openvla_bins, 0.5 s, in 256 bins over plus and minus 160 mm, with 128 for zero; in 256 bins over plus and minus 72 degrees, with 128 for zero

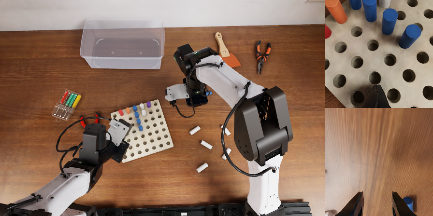R 114 -22 807, 9 41 91, -14 -90 42, 29. L -136 104 780, 33 -23 91, 86 48 -19, 0. Camera 794, 1 -37 -93

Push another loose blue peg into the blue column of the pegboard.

148 121 147 133 142 111 80 128 128 128 128 128 128 0
